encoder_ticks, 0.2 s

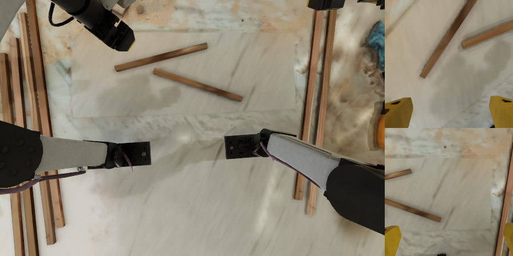R joints -14 78 98 -84 -5 -12, 274 -287 416, 44 -1 -90, -2 -100 1, 94. L joints -8 97 82 -66 7 34, 333 168 254, 13 -13 -98, -68 -73 1, 69. Camera 57 -1 674, 3 -3 -100, -7 -100 3
1891,2935,3165,1090,1988,1915,94,1956,3152,2979,1294,2125,2435,69

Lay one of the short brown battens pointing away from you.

1891,2935,3165,1090,1988,1915,94,1882,3289,3013,1339,2097,2561,62
